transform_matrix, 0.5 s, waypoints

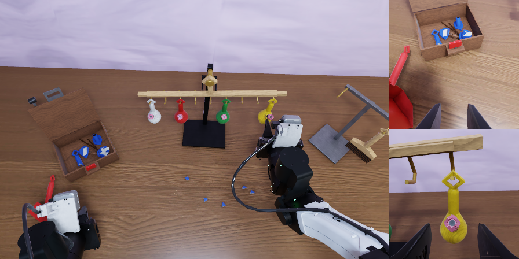R 438 -159 203, 99 -4 -17, -4 -100 0, 38. L 202 311 188, 76 19 -62, 23 -97 -1, 25. Camera 66 59 849, 47 -1 -88, 1 -100 2
right matrix: 0.166 -0.037 0.985 0.438 -0.001 -0.999 -0.037 -0.159 0.986 0.005 -0.166 0.203; gripper: 0.038
left matrix: 0.604 0.233 0.762 0.202 0.140 -0.972 0.187 0.311 0.785 -0.007 -0.620 0.188; gripper: 0.025

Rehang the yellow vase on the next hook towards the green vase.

right matrix: 0.129 -0.038 0.991 0.460 -0.002 -0.999 -0.038 -0.160 0.992 0.003 -0.129 0.214
left matrix: 0.604 0.233 0.762 0.202 0.139 -0.972 0.187 0.311 0.785 -0.007 -0.620 0.188
